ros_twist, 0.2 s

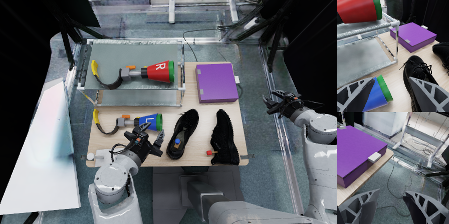R 477 -285 112, 81 26 -53, 43 -87 24, 40. L 299 252 200, 72 -41 -56, -50 -86 -1, 50. Camera 165 202 792, 32 0 -95, -1 -100 0

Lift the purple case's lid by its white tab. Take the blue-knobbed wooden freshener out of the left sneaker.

right_twist: {linear: {x: 0.015, y: 0.013, z: -0.009}, angular: {x: -0.17, y: -0.11, z: 0.17}}
right_gripper: {position: 0.040}
left_twist: {linear: {x: -0.065, y: -0.049, z: -0.039}, angular: {x: -0.01, y: -0.02, z: -0.25}}
left_gripper: {position: 0.050}
